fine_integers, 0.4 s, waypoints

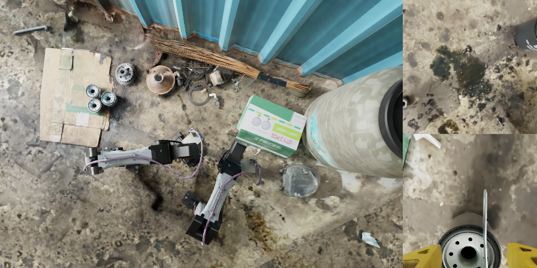R 269 -254 123, 15 -28 -95, -88 -47 0, 45. L 222 -41 199, 31 -30 -90, -28 -94 21, 94. Camera 244 -76 1467, 4 2 -100, 52 -85 0
26880,-25446,12297,25282,-15139,4194,4455,22187,-4101,19915,28097,-3520,5185,9440

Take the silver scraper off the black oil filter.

27362,-25666,9318,24655,-14885,4965,4548,22213,-4312,19889,27878,-3659,5177,9440
